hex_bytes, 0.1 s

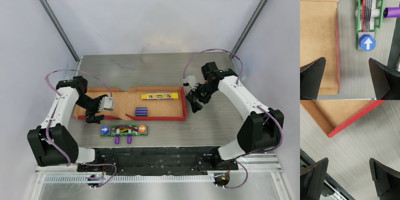R 240 725 390, -34 93 10, 57 12 81, 74. L -266 728 334, 46 89 -2, -1 -2 -100, 80. Camera 853, -1 87 50, 100 2 0

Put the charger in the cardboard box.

7A68387DB7F180A8343358388208247FD80880422D
